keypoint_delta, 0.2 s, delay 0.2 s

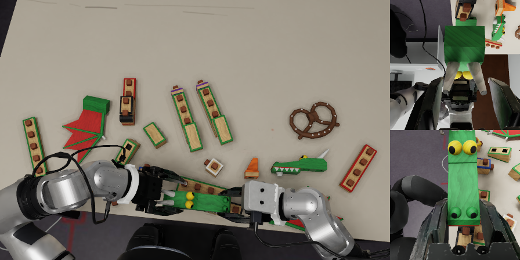R 53 730 82, -84 54 10, 11 0 99, 31. L -28 700 93, 75 66 -8, 11 0 99, 46. Camera 919, 0 95 30, 100 0 0

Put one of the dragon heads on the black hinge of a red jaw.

R500500500503499531496499469 L501504495495504498496506507
